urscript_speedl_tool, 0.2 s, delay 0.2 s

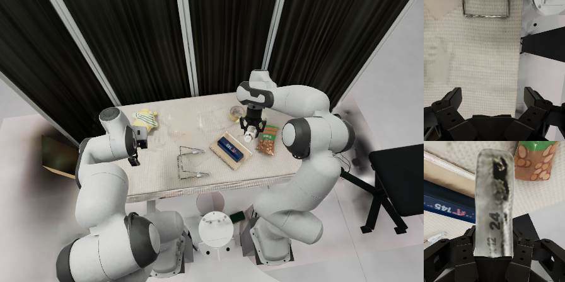R 182 1092 636, -6 85 -53, 96 -10 -28, 43. L -358 998 477, 0 100 0, 15 0 -99, 85. Camera 1255, -2 88 48, 100 2 0

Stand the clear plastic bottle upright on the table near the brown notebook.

speedl(in_tool([-0.069, 0.014, 0.077, -0.13, -0.62, -0.23]), a=5) # right
rq_move(248) # right
speedl(in_tool([0.000, 0.000, 0.000, 0.00, 0.00, 0.00]), a=5) # left
rq_move(0) # left
